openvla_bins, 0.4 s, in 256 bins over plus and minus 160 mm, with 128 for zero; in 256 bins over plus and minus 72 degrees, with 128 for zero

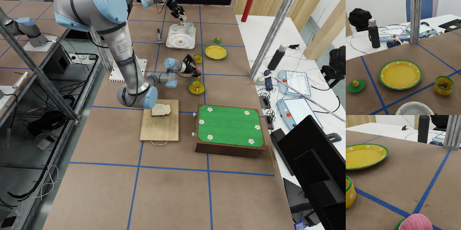R 196 -342 1407, 74 3 68, 44 74 -51, 71. L 88 -817 1490, 69 69 22, -54 69 -48, 53. Camera 1003, 0 -57 -82

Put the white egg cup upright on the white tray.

91 120 82 128 128 129 116 127 88 212 128 124 122 37
